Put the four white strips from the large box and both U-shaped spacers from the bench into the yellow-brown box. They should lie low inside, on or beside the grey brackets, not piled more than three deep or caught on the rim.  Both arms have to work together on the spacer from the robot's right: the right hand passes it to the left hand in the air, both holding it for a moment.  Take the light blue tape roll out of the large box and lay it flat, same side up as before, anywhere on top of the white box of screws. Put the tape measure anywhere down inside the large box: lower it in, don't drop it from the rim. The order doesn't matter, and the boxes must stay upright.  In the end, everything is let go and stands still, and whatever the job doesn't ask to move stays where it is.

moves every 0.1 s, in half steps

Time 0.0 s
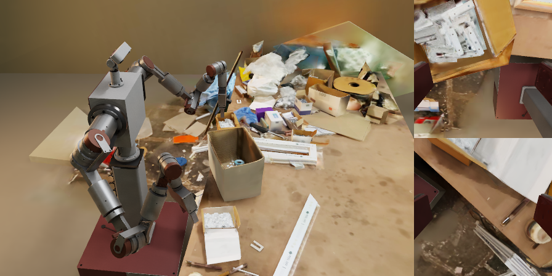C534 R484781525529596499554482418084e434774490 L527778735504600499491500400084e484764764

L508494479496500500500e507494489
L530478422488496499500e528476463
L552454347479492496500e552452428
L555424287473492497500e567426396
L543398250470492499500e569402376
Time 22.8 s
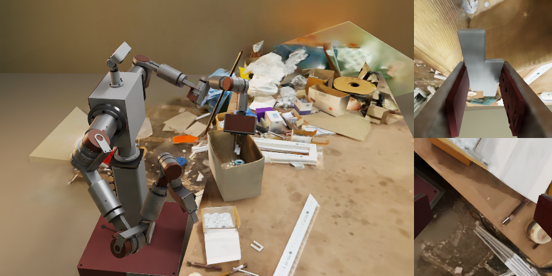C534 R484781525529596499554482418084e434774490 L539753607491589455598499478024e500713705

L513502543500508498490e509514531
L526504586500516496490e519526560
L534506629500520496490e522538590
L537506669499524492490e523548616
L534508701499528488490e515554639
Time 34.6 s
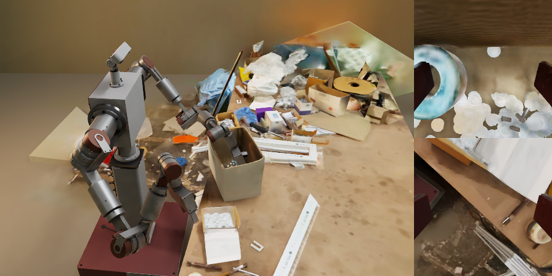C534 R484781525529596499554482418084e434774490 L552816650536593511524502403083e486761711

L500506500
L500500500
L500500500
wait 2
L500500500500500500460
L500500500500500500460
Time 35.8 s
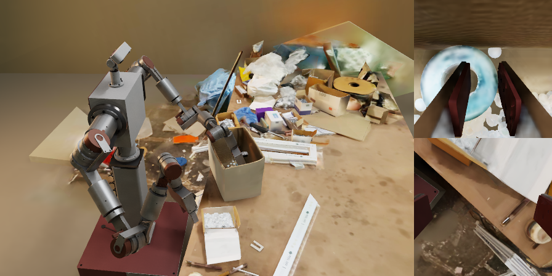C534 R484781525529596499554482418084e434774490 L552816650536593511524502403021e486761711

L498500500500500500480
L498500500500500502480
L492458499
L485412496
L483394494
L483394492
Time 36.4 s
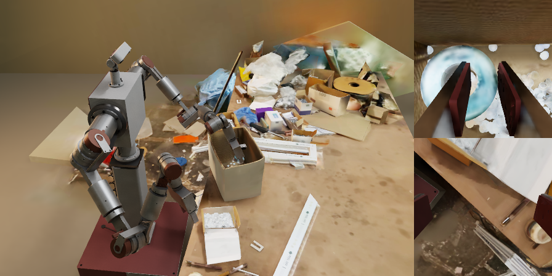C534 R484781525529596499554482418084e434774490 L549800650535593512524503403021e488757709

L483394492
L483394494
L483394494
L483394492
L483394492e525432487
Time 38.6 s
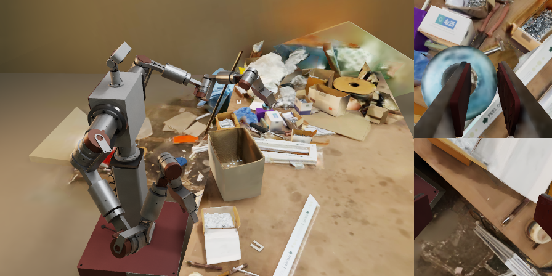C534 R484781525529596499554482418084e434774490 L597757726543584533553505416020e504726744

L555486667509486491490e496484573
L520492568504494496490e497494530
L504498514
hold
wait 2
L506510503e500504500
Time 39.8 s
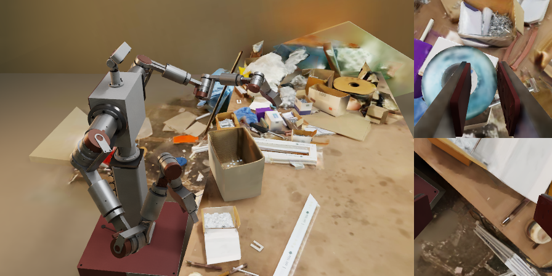C534 R484781525529596499554482418084e434774490 L613778751548582530548503413020e502732754

L533616559500512498490e486542516
L520594552500508500490e487532511
L509558531e492520505
L503522512e496510502
L500504502
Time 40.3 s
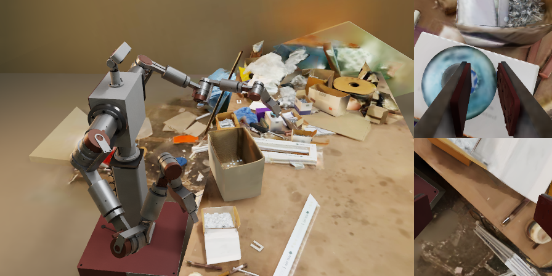C534 R484781525529596499554482418084e434774490 L617796760549582528544504410020e499739756

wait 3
L500502500
L500504500
L500504500
L500504500
L500506500
L500506500
L500506500
L500504500
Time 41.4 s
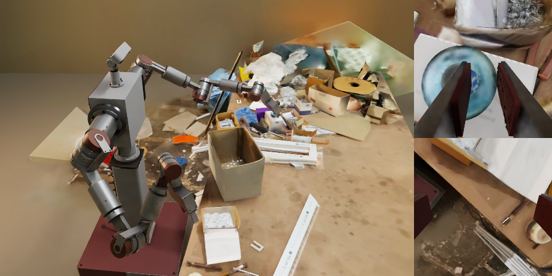C534 R484781525529596499554482418084e434774490 L617796760550582527544503410020e499739756

L500500500
L500500500
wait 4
L500498500500500500514
L500498500500500500508
hold
hold
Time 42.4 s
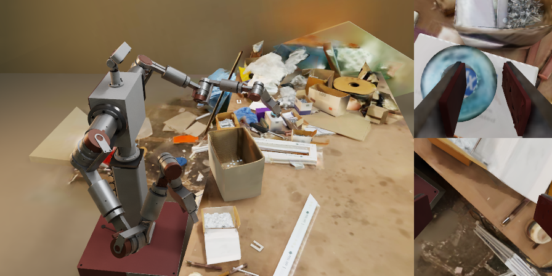C534 R484781525529596499554482418084e434774490 L617796760550582527544503410029e499739757

hold
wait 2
L489474495
L479446488
L485418494500500500520
L496402500500500500520
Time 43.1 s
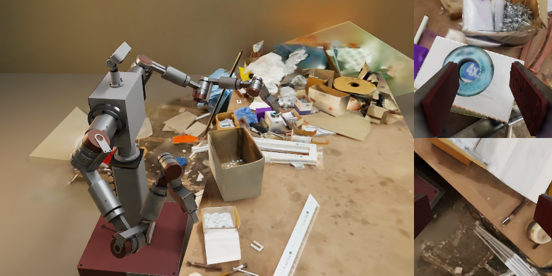C534 R484781525529596499554482418084e434774490 L614785758549582528544504410044e499738759

L502438502500500500507
L502480500
hold
hold
hold
L491510527498492500500e497502512
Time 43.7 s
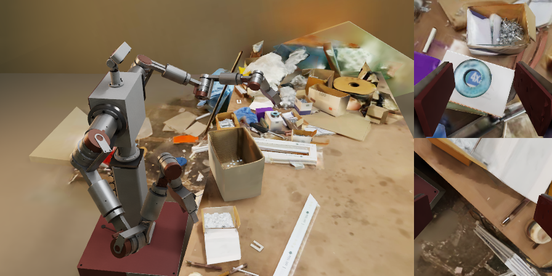C534 R484781525529596499554482418084e434774490 L615778759550582528545503411048e499734762

L467528602494472505500e489500547
L431548693489446511500e477494585
L392554759485426512500e462488615
L359546787485416510500e448484630
L336530780487414509500e440476629
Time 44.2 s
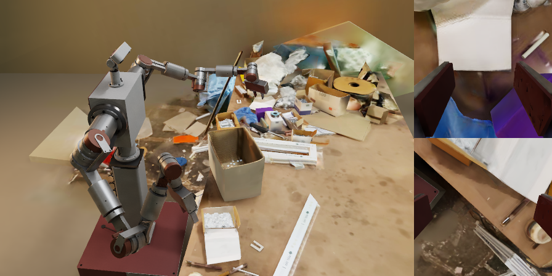C534 R484781525529596499554482418084e434774490 L589789816523589539587499451048e491732784

L336512743490420505500e438470613
L360498687494434503500e445474589
L410496613498460502500e465482550
L464498542500484500500e486492520
L493500507
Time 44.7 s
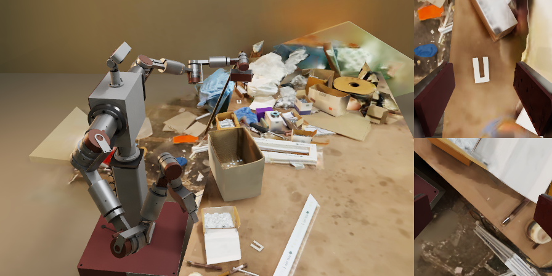C534 R484781525529596499554482418084e434774490 L564790849504591541599500489048e482727801

hold
hold
hold
L502518502e505500493
L504564504498496500500e514508480
L503608508498494500500e524516465
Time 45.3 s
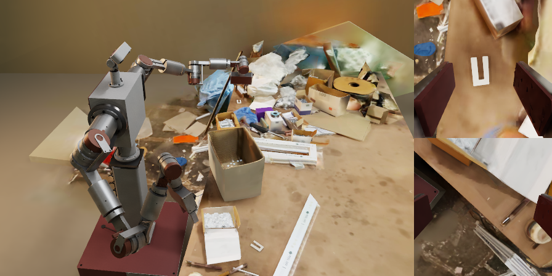C534 R484781525529596499554482418084e434774490 L565796850504591541600500491048e482728800

L497624508500494500500e527520457
L489610511502492502500e525518457
L489572509e522508465
L498528500e507506487
L502504500
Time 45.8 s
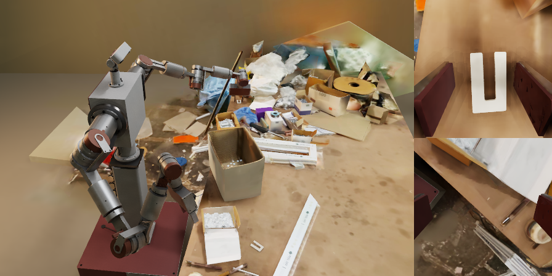C534 R484781525529596499554482418084e434774490 L563819852501591541600501496048e488732791

Le495504507
Le493504509
Le493506509
Le493506509
Le493506509
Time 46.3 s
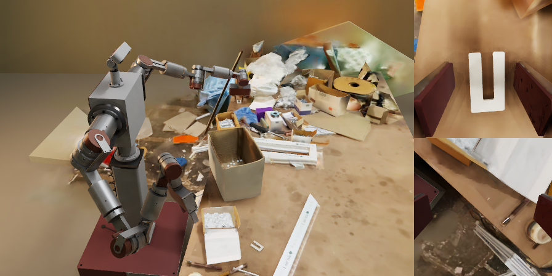C534 R484781525529596499554482418084e434774490 L563819852501591541600501496048e488731790

L502502498e496504504
L504502500e502500498
L506500499e505498493
L506500495e504500496
L504500498e496506502
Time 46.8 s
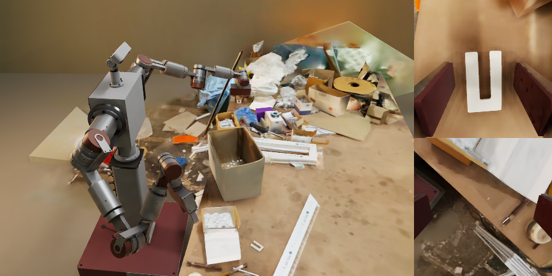C534 R484781525529596499554482418084e434774490 L564819852501591541600501496048e491729787

L502502500e496506504
L502504500e496508504
L500506500e494510505
L500506500e494512505
L500504500e494512503
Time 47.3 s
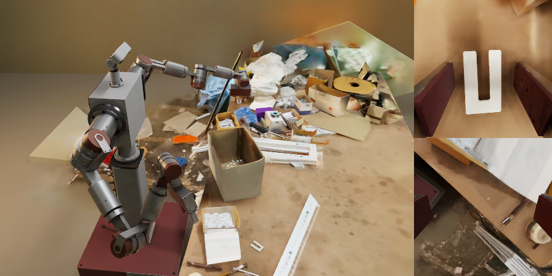C534 R484781525529596499554482418084e434774490 L564820852501591541600501496048e492728786

L500504500e496510500
L500500500
L500500500
hold
hold
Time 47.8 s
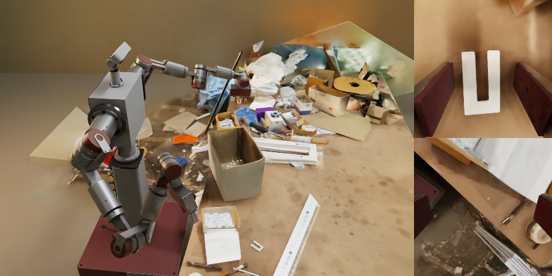C534 R484781525529596499554482418084e434774490 L564820852502591541600500495048e492728786

hold
hold
L500498500500500500460
L500498500500500500460
L500500500500500500470
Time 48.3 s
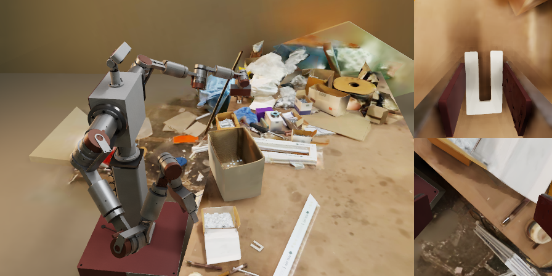C534 R484781525529596499554482418084e434774490 L564820852502591541600500495029e492728786

L500500500500500500472
L500500500500500500472
L500500500500500500472
L496456496
L491410495
L486392500e427496605
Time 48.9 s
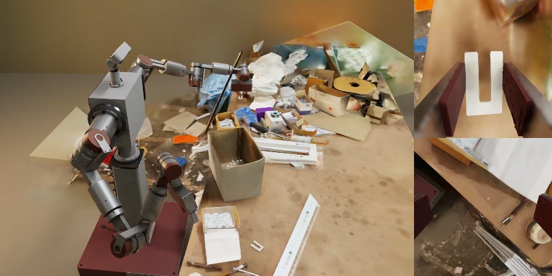C534 R484781525529596499554482418084e434774490 L564808850502591541600500495029e485728796

L476398505
L487396495
L487394495
L494438499
L498482502
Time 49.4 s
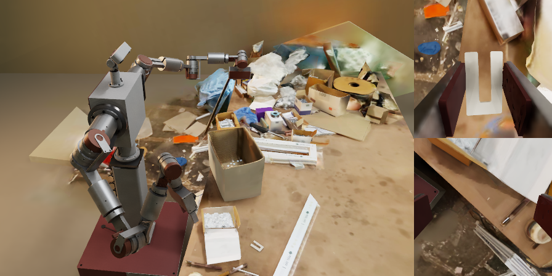C534 R484781525529596499554482418084e434774490 L561786850502591541600500495029e479721806

hold
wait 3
L504500496e498502500
L510498483500506498490e496504502
L518496464498512496490e491508507
L522496447498518496490e489510509
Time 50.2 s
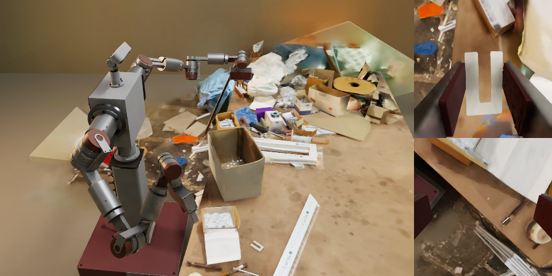C534 R484781525529596499554482418084e434774490 L564785844506591540599498489029e478722806

L525496431498522496490e489512509
L525496415495526494490e485514512
L521496399495532494490e483514514
L512496386495534494490e481516514
L501494377493536495490e481516514
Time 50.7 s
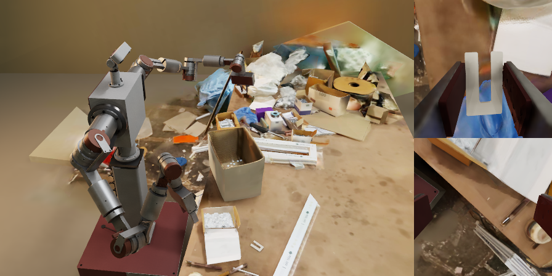C534 R484781525529596499554482418084e434774490 L569784818521592532592492462029e474726809

L490494370494540497490e479516514
L475496366494540497490e481514514
L461496363492540499490e479514514
L447494367492540499490e479514512
L438494372492540499490e479514512
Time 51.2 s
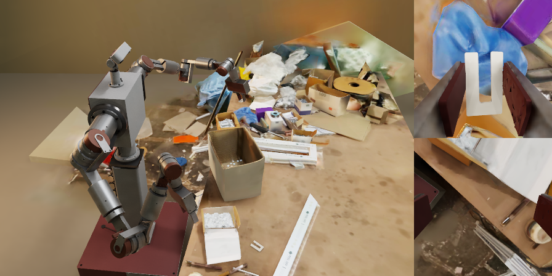C534 R484781525529596499554482418084e434774490 L560782781533593515572486432029e469730813

L431496383494538501490e481510512
L426494395494534501490e483508510
L426494410494530501490e485508510
L431496423496528500490e487506509
L441494440496522500490e489504507
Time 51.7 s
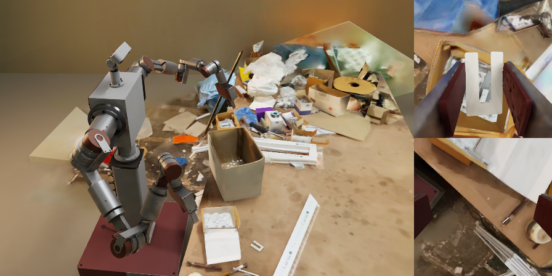C534 R484781525529596499554482418084e434774490 L542780757535594501549482415029e465732816

L455496459496516502490e492504505
L474498479498508502490e496502502
L489500493e498500502
hold
hold
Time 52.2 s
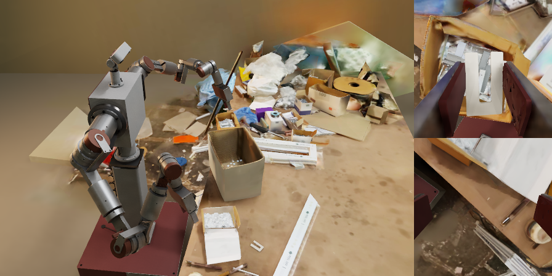C534 R484781525529596499554482418084e434774490 L537780752534594498545482413029e464732816

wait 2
L502514504504506498490e496504502
L506550515513516494490e485514506
L503586524523528493490e475524511
L495604527527538493490e469528513
L488596521523538493490e467524514
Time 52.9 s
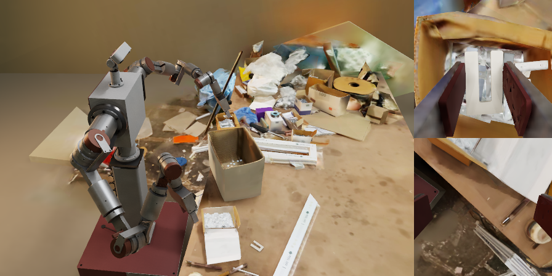C534 R484781525529596499554482418084e434774490 L537797757539592505523495403029e460735819

L488566515516526496490e477526507
L495526507508510499490e487534495
L498506500e495534490
Le495526494
Le493522495
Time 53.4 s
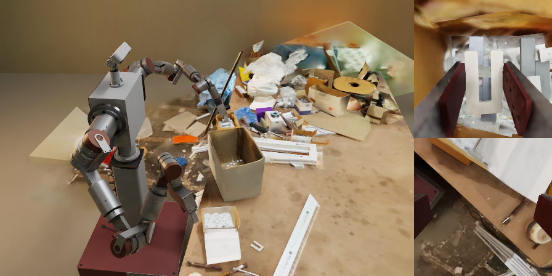C534 R484781525529596499554482418084e434774490 L536803758541591506515500401029e458735820

Le493522495
L500502500
L500504500
L500504502
L500506500
L500506500
L500504500
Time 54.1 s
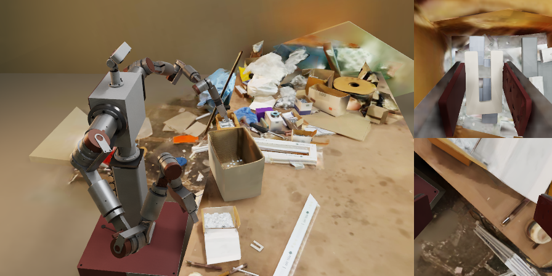C534 R484781525529596499554482418084e434774490 L536804758541591506515500401029e458736820

L500504500
L500506500
L500506500e496514496
L500500500
L500500500
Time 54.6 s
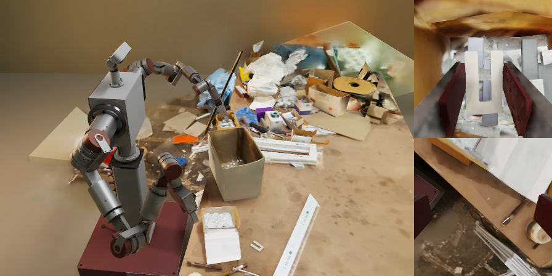C534 R484781525529596499554482418084e434774490 L537804758541591506515500401029e457738820

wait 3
L500498500
L500498500500500500514
L500500500500500500509
hold
hold
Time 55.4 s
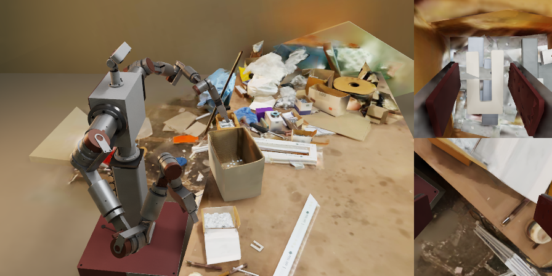C534 R484781525529596499554482418084e434774490 L536804758541591506515500401038e458735820

hold
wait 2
L500452500
L500404500
L509380491502500496538
L511388473500500502538
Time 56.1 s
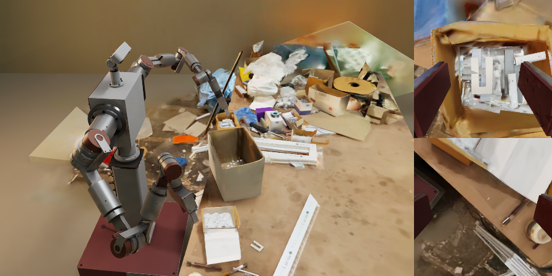C534 R484781525529596499554482418084e434774490 L536788756539592507515501401065e463715821

L506436477500500502520
L503480492
hold
hold
hold
R508498499502504500500e502500502
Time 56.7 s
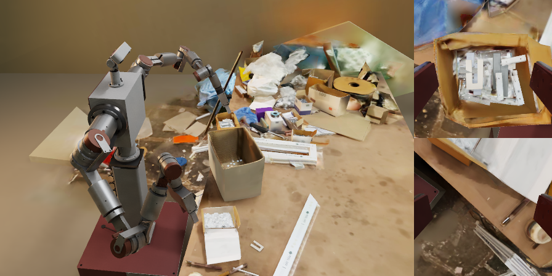C534 R485781525529596499554483417084e435774491 L537782754539592506515500401076e466712820

R528494501506512497500e511498509
R556488500512522497500e524496517
R582484497518534496500e535492524
R602482495522544496500e544488531
R616482489522550498500e551484541
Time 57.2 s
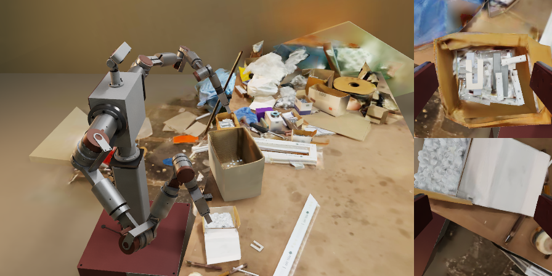C534 R504778524532595503526494404084e442772496 L537782754539592506515501401076e466712820

R623486486522554500500e557480546
R627494484522556502500e558476550
R625504482521558504500e558472554
R615514481515558506500e558468556
R605522484511554509500e557464558
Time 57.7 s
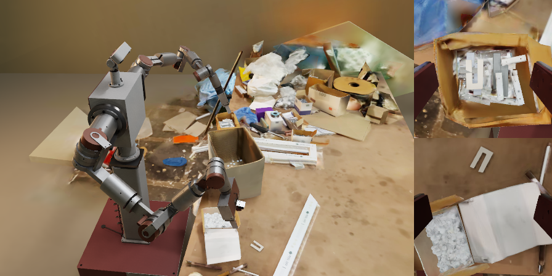C534 R536779518530595502472511405084e457765510 L537782754539592506515501401076e466712820

R591528490507550511500e553460559
R576532494501544512500e549460557
R562534499497538512500e542460554
R549532503495532511500e536462548
R537528504493526509500e529466543
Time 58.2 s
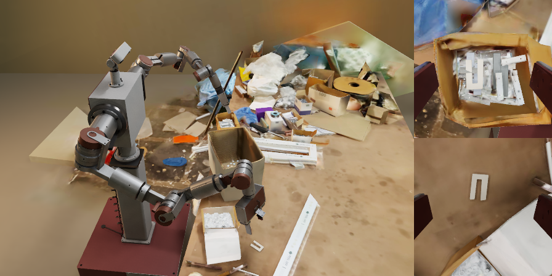C534 R552787517520598494440507420084e468756522 L537782754539592506515501401076e466712820

R525524503493520509500e524472534
R517518504495514507500e517478526
R508508503496508504500e510486515
R502502502e503496506
R502500500
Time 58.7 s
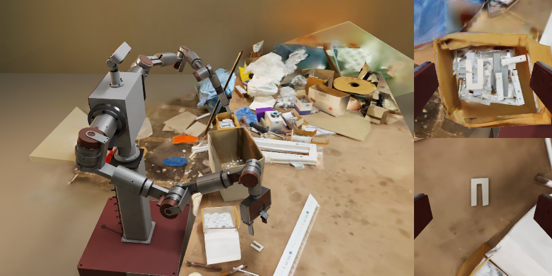C534 R556791517513598488431500427084e472751528 L537782754539592506515501401076e466712820

hold
hold
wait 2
R506534501e494514497
R515612504498500498500e481538488
R512670503e470554479
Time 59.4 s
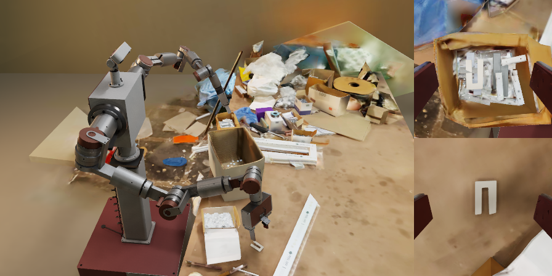C534 R559806519515598487431501427084e470754527 L537782754539592506515501401076e466712820

R500648496500502500500e474544483
R496566496e487520491
R500512498
hold
hold
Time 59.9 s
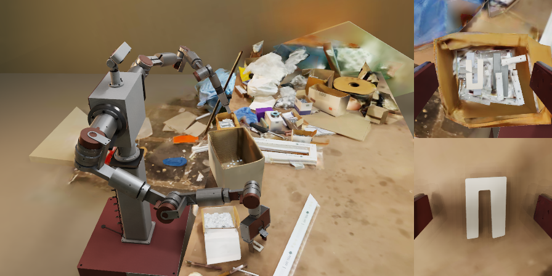C534 R558819518514598487431501428084e467759525 L537782754539592506515501401076e466712820

hold
hold
R500502500500500500467
R500504500500500500467
R500506500500500500484
R500506500
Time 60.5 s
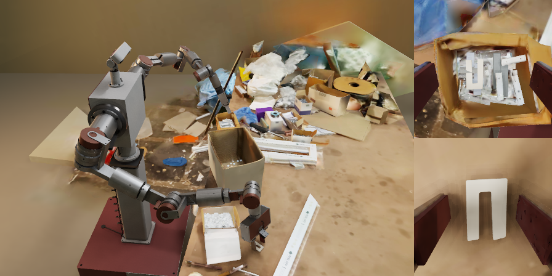C534 R558820518515598487431501428053e467759525 L537782754539592506515501401076e466712820

R500504500
R500506500
R500506500e500504514
R500506500e500504516
R498506502
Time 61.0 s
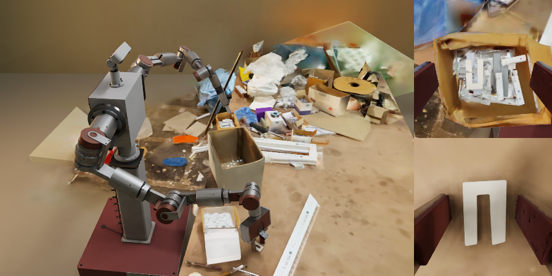C534 R558821517515598487430501429052e467760527 L537782754539592506515501401076e466712820

R498506502
R500504502
R500500500
hold
R498500500
hold
R500500500
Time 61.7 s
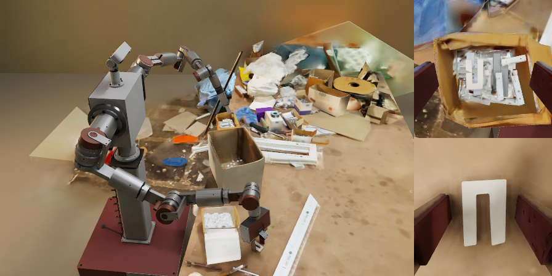C534 R558821517515598487430501428052e467760527 L537782754539592506515501401076e466712820

hold
R500498500500500500460
R500500500500500500460
R500500500500500500466
R500500500500500500467
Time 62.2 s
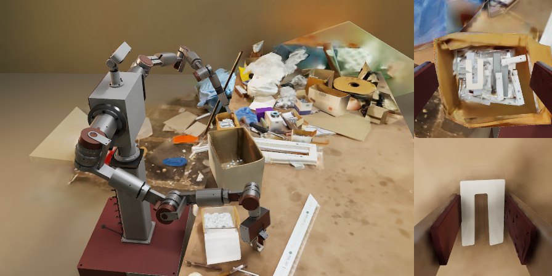C534 R558821517515598487430501428033e467760527 L537782754539592506515501401076e466712820

R500500500500500500467
R500500500500500500467
R484460504
R468420505
R462410504
R464410504
